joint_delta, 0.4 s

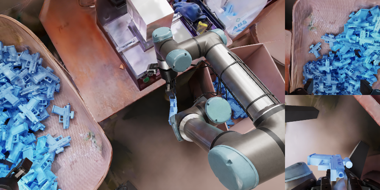R joints 66 -110 131 -75 -90 -237, 190 -243 614, -53 23 -81, 41 -77 -49, 29. L joints 71 -125 112 -102 -81 -15, 376 362 869, 45 2 -89, 2 100 3, 88. Camera 134 23 1587, 16 -17 -97, -73 -68 0

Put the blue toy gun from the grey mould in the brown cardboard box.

R330524489450498503471 L500500500500500500501
